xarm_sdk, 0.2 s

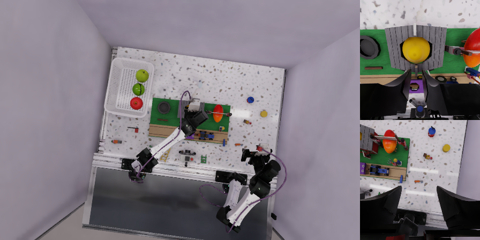R 207 -337 237, 74 11 -66, 14 -99 -1, 84. L 349 7 121, 48 1 -88, 2 -100 -1, 27. Camera 274 52 1429, 4 1 -100, 13 -99 -1
right.set_servo_cartesian([207.4, -337.1, 237.0, -179.2, -48.8, 7.7])
right.set_gripper_position(820)
left.set_servo_cartesian([349.3, 6.8, 120.6, -179.7, -28.9, 0.8])
left.set_gripper_position(268)

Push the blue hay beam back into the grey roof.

right.set_servo_cartesian([207.7, -337.1, 237.0, -179.3, -48.9, 7.8])
right.set_gripper_position(818)
left.set_servo_cartesian([339.0, 8.0, 153.1, -180.2, -29.5, 1.5])
